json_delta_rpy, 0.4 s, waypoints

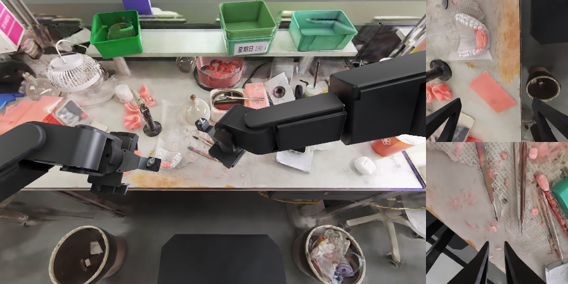R 445 -12 56, 2 1 -100, 79 -62 1, 18. L 403 240 107, 25 0 -97, -96 12 -25, 85. Base. Camera 218 25 538, 51 2 -86, 1 -100 -2

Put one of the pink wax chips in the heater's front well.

{"right": {"position": {"x": -8.4, "y": -3.1, "z": -33.5}, "rotation": {"roll": -0.1, "pitch": 1.0, "yaw": -0.3}, "grip": 0.19}, "left": {"position": {"x": 0.0, "y": -0.1, "z": -0.1}, "grip": 0.86}}
